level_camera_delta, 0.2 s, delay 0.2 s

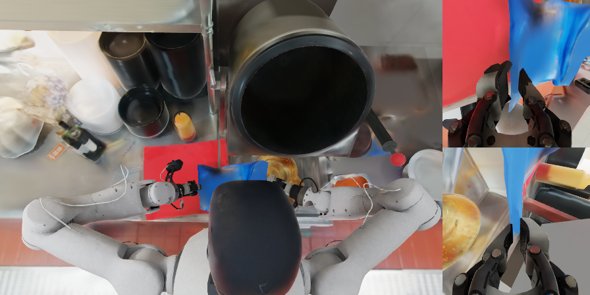R 200 1146 252, -77 47 44, -48 -87 10, 9. L -90 1142 226, 55 79 27, 80 -59 11, 9. Camera 1256, 0 94 33, 100 -1 0

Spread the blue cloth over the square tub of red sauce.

R554493496499500492491 L555496490500502491491
